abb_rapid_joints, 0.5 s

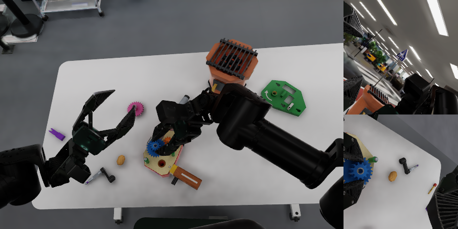R joints -50 -21 63 -90 -10 30 63, 400 119 97, -21 68 -71, 96 29 0, 32. L joints -59 75 -98 -102 3 -37 39, 472 179 276, 71 -67 21, -34 -59 -74, 70. Camera 155 -3 854, 42 9 -90, 3 -100 -9
T_ROB_R: MoveAbsJ [-49.8,-20.9,63.1,-89.7,-9.7,30.2,62.6], vmax, fine, tool0;
T_ROB_R: g_MoveTo 32.4;
T_ROB_L: MoveAbsJ [-58.9,75.1,-97.9,-101.7,3.4,-36.5,39.4], vmax, fine, tool0;
T_ROB_L: g_MoveTo 69.6;

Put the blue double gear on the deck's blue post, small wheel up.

T_ROB_R: MoveAbsJ [-49.1,-20.3,63.6,-87.4,-9.1,27.9,62.1], vmax, fine, tool0;
T_ROB_R: g_MoveTo 0.0;
T_ROB_L: g_MoveTo 69.8;
